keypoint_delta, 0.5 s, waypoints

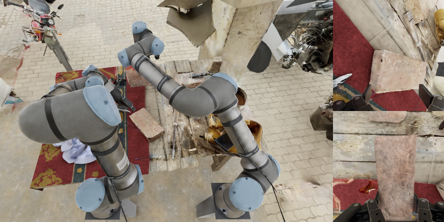R -125 824 816, 1 100 -2, 18 -2 -98, 56. L -198 880 576, 58 78 -22, 60 -60 -53, 88. Camera 990, 1 84 54, 100 -1 0

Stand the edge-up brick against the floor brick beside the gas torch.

R501480501504498464489501542 L500500500
